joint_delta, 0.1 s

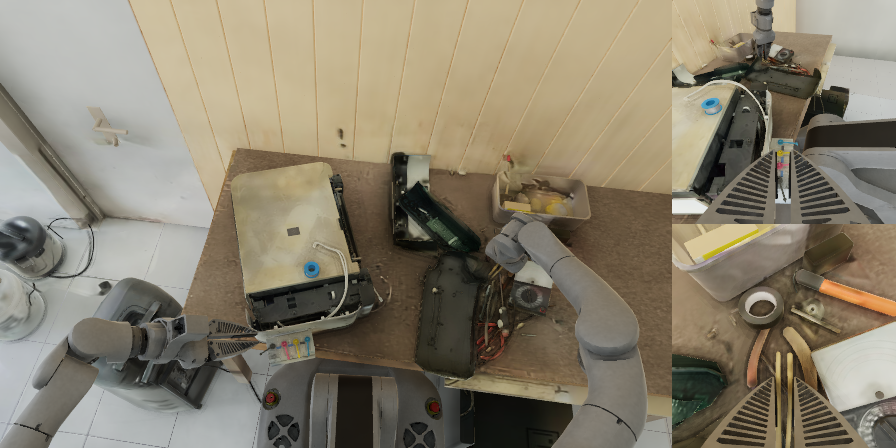R joints 16 -42 -119 -59 158 -19 -49, 652 -401 39, 26 -22 -94, -63 -77 1, 18. L joints 141 69 -59 -119 -42 8 -62, 337 243 229, 24 -74 -62, -96 -28 -4, 14. Camera 40 49 1277, 50 2 -87, 6 -100 1

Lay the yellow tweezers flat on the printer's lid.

R528478503467506504479490 L500500500500500500500501
